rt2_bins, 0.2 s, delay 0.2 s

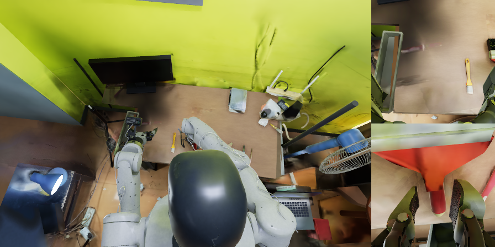R 424 -27 20, -13 -7 -99, -20 -98 9, 38. L 458 233 284, 81 -14 -57, -16 -99 2, 121. Camera 79 26 1359, 34 0 -94, -4 -100 -1

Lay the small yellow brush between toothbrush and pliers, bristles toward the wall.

0 133 140 141 129 123 128 173 128 128 128 128 128 128 0
